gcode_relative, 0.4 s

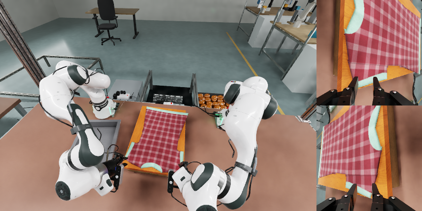R 466 -176 153, -67 31 -68, 71 -2 -71, 30. L 462 131 142, -70 -17 -69, -71 1 71, 30. Camera 825 57 937, -73 -9 -68, -13 99 0

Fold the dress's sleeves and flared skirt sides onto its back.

T1 G91 G1 X1.7 Y-8.8 Z36.2 A-0.7 B-2.5 C-0.1 S31.2
T2 G91 G1 X3.1 Y8.1 Z37.8 A0.1 B-2.7 C-0.6 S31.1
